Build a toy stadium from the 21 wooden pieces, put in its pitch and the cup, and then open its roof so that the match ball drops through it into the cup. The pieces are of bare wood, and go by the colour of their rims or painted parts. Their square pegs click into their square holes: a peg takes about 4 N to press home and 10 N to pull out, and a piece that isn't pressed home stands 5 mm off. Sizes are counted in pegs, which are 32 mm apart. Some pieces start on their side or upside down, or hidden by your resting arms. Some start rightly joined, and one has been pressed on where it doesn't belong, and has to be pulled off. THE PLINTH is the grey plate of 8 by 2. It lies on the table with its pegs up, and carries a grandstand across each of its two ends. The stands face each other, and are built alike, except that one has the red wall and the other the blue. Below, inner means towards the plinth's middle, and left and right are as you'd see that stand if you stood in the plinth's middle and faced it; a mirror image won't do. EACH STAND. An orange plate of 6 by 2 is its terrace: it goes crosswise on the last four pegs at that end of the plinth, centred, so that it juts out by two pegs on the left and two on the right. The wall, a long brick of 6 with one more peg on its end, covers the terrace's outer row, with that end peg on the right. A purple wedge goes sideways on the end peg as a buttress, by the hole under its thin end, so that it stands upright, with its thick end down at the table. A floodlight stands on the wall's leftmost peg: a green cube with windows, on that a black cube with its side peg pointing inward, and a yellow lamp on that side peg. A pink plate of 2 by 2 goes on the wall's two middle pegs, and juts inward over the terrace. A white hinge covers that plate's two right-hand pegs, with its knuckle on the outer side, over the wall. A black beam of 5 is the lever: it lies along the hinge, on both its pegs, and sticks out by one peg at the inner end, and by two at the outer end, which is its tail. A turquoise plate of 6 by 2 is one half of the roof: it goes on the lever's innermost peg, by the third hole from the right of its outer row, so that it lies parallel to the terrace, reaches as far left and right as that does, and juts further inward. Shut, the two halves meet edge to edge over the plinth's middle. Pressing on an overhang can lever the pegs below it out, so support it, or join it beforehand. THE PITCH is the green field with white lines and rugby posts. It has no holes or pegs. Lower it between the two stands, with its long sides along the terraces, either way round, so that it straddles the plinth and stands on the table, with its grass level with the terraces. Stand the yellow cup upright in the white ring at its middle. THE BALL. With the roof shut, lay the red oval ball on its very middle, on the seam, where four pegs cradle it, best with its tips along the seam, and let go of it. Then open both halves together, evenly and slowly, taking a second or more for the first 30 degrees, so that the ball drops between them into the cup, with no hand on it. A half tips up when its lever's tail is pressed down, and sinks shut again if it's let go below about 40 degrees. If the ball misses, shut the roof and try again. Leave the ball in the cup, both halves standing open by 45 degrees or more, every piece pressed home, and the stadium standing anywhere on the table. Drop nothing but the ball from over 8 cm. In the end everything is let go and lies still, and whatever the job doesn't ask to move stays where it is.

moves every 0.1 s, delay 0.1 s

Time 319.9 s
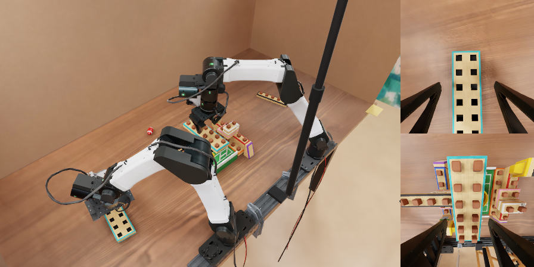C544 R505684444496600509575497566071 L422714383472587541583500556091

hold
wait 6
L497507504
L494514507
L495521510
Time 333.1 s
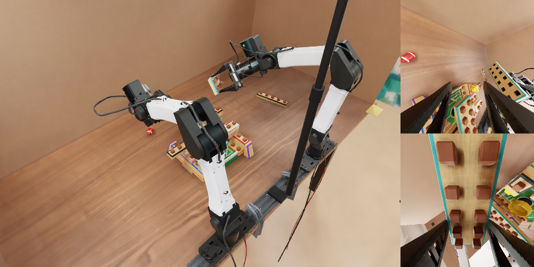C544 R512666487414551491549575455063 L465676470526549583562426524054

R516528580513514478490 L446551510491520552500
R524531576512512476490 L449554507489523549500
R530532574511510475490 L451557504487525546500
R537534570509508473490 L459557504486526542500
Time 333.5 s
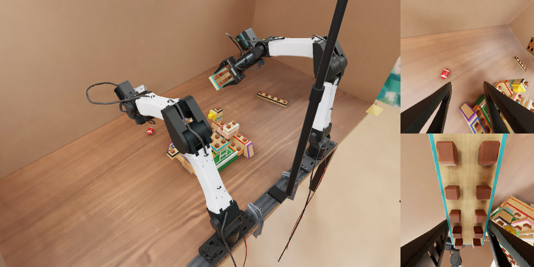C544 R518677510430571506560563450063 L451691473515567573592463514054

R542535567507507473490 L465556504486527538500
R548536561505505472490 L479555506489522527500
R553536557504503472490 L491555510492517517500
R559537551502501471490 L497541507494510509500
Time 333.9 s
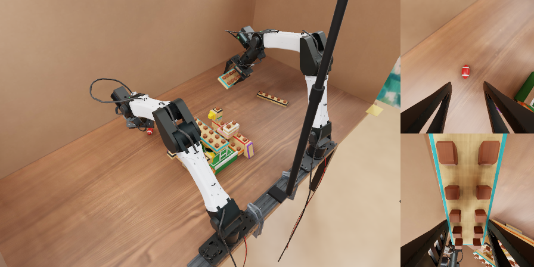C544 R530687526450586510569547445063 L442705474508578562600493496054

R563537546500499471490 L499525507497506506500
R566538539497498471490 L497510506499504505500
R569538534495496471490 L496506505500503504500
R564538527494495474490 L496506505500502503500
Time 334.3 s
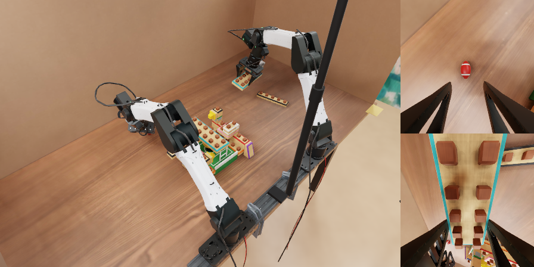C544 R551699540478598505578520441063 L442713474508581557599498488054

R559538521494494477490 L497507504
R538539514497494484490 L498508503
R519539510500495490490 L500508502
R509528505500496493490 L501505501
